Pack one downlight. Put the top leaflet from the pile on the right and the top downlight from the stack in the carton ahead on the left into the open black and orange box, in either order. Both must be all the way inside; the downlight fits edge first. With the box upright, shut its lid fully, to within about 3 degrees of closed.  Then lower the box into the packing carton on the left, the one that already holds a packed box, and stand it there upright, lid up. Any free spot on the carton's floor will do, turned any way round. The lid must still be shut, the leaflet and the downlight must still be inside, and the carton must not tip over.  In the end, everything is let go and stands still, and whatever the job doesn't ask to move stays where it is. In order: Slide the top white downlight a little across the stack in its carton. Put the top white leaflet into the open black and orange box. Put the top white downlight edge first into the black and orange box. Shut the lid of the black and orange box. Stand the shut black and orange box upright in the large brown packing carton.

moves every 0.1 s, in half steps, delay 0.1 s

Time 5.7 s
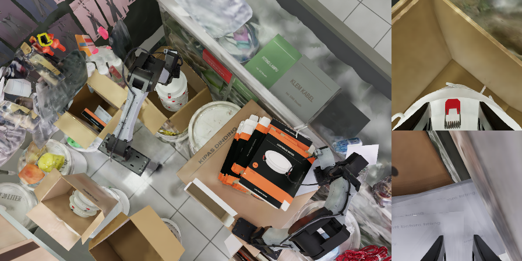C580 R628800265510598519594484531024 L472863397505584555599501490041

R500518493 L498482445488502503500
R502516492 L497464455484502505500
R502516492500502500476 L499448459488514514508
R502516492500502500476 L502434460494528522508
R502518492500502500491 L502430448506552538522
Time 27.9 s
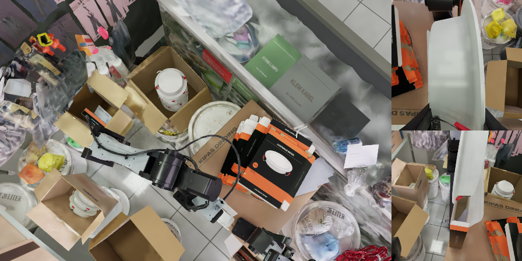C580 R544725208425546547550493586098 L509722238534586462433494426035

L495506512506498499490
L497500511
L498496508
L498496508
L498494508
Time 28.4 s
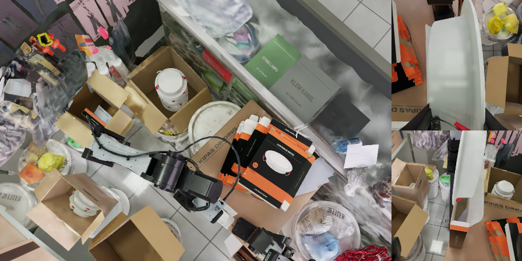C580 R544725208425546547550493586098 L509725238533588464433495426035

L498494508
L498494508
L498492508
L499492505
L500494504
L500494504
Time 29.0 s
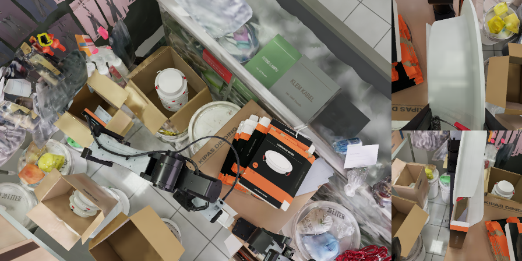C580 R544725208425546547550493586098 L508724239533588465433495426035

L500494504
L500494504
L500494504
L500494504
L499496503
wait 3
L505506501503500501490
L510512501504500502490
L513518499505500504490
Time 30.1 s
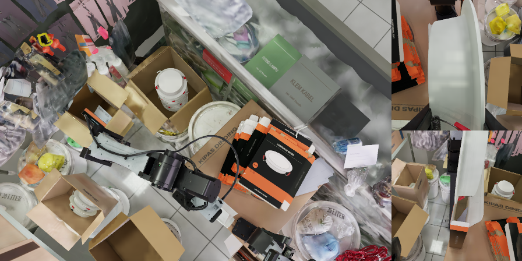C580 R544725208425546547550493586098 L508724239534587465434496425035

L514524496504500507490
L514532496505500509490
L513538495507500512490
L510544494510500513490
L506546494513502513490
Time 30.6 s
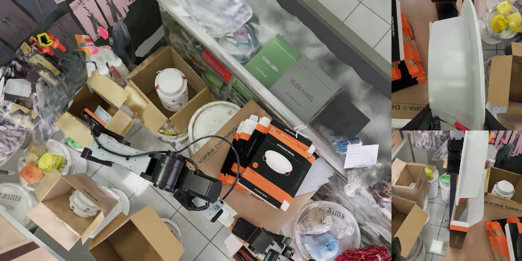C580 R544725208425546547550493586098 L509726239533589467434497425035

L500548496513502513490
L500550496514500512490
L502554496514500515490
L506556494515500517490
L510558494515498517490
